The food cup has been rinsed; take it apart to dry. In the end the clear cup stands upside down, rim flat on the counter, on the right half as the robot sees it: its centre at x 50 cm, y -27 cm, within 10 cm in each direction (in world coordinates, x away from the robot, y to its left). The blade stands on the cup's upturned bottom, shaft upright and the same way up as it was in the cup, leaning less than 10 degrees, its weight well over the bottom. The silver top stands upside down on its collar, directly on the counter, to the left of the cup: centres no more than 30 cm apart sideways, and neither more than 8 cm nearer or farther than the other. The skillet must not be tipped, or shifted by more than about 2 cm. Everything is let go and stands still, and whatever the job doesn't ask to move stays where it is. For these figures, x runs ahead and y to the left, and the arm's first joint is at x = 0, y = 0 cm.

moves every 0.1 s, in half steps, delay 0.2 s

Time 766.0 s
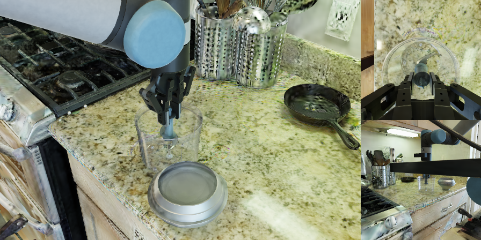C537 R490610400500600499564501577025

R423408561502548498490
R397444580500568498490
R382466593500582498490
R375484596500594498490
R375496598500602498490
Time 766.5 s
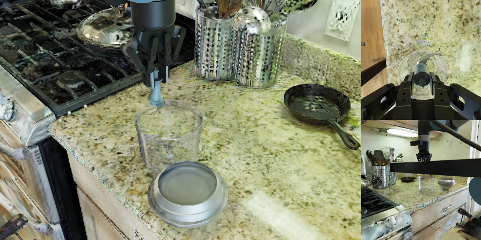C537 R483594406500600500576500564025

R390530585502594498490
R406564574502584498490
R436604552502558500490
R460634532500538500490
R478652516500520500490
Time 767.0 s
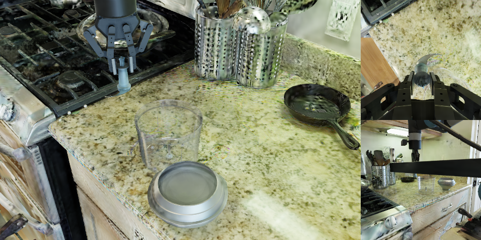C537 R465596420500600500598500522025

R488658508500510500490
R495632503
R498602500
R498568500
R498544500
